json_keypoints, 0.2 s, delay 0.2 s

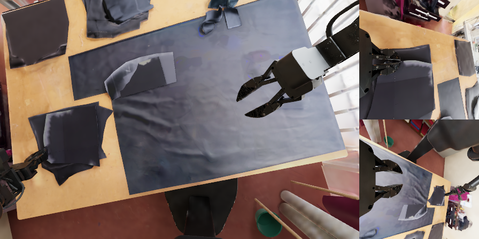R 395 -115 343, -30 53 -79, 87 49 0, 36. L 234 716 50, 48 18 -86, 18 -98 -10, 9. Camera 303 3 815, 11 11 -99, 2 -99 -11
{"right": {"points": [430.5, -179.0, 438.8, 370.6, -129.1, 343.5, 419.1, -101.9, 343.5]}, "left": {"points": [176.5, 694.5, 153.1, 236.5, 701.4, 48.4, 231.2, 729.8, 51.3]}}

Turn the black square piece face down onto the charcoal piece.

{"right": {"points": [430.5, -179.2, 438.7, 370.5, -129.3, 343.4, 419.3, -102.0, 343.4]}, "left": {"points": [174.6, 704.5, 150.2, 233.4, 716.1, 45.8, 229.8, 735.6, 47.8]}}
